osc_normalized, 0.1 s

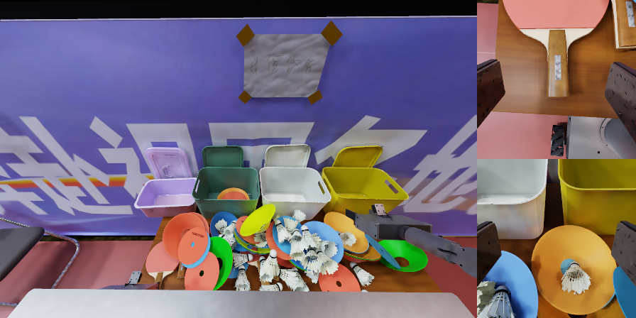R 434 -443 267, 78 0 -63, -1 -100 -2, 78. L 250 326 105, 41 2 -91, 5 -100 0, 70. Base. Camera 78 0 793, 79 1 -61, 1 -100 -1

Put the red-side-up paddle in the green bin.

[0.000, 0.000, 0.000, 0.000, 0.000, 0.000, -1.00, 0.000, 0.000, 0.000, 0.000, 0.000, 0.000, -0.71, 0.000, 0.000, 0.000]
